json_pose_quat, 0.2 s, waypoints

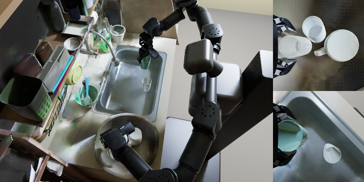R 375 -356 158, -1 6 -100, 69 72 4, 85. L 417 343 200, -2 4 -100, -72 69 5, 81. Camera 237 624 1336, 11 -51 -85, -98 -21 0
{"right": {"position": [0.375, -0.356, 0.158], "rotation": [0.013, -0.374, -0.927, -0.024], "gripper": 0.085}, "left": {"position": [0.417, 0.343, 0.200], "rotation": [0.003, 0.391, -0.920, -0.024], "gripper": 0.081}}

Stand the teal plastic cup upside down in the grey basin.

{"right": {"position": [0.377, -0.348, 0.172], "rotation": [0.018, -0.373, -0.927, -0.047], "gripper": 0.069}, "left": {"gripper": 0.085}}
